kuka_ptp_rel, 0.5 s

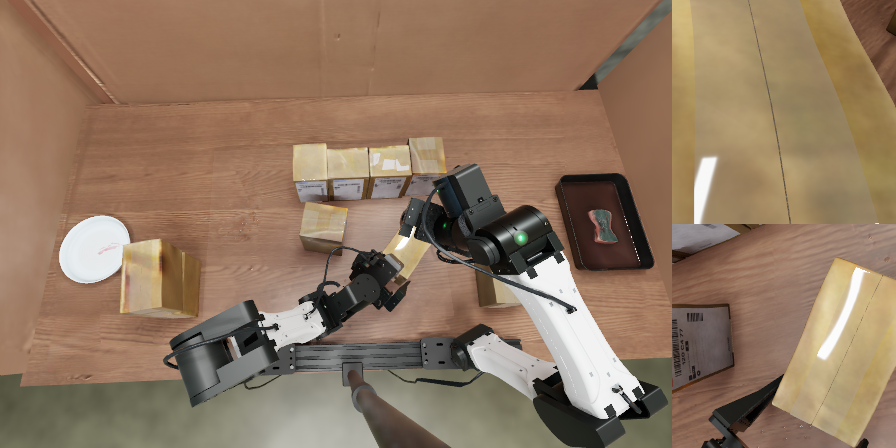R joints 26 72 84 -80 -2 45, 240 -130 275, 37 18 -91, -26 -92 -29, 93. L joints -64 90 25 35 -10 -12, 194 -87 82, 51 -71 -49, -77 -63 11, 93. Camera 34 43 908, 32 0 -95, -3 -100 -1

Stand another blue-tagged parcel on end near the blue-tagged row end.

R: GRIP(93.6)
L: PTP_REL {A1 0.10, A2 0.02, A3 -0.05, A4 0.05, A5 0.07, A6 0.05}
L: GRIP(93.3)
